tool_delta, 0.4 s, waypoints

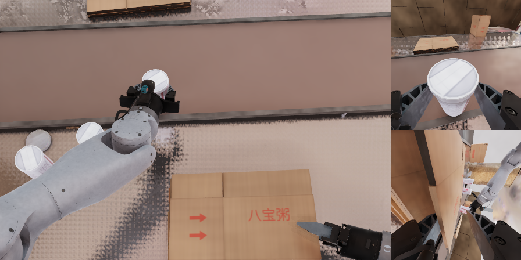R 237 839 141, -89 30 36, -32 -95 0, 40. L -99 835 492, 10 51 86, 99 0 -12, 63. Camera 941, 0 91 41, 100 0 0

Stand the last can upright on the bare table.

R500494502515500494501 L473495453500501500482
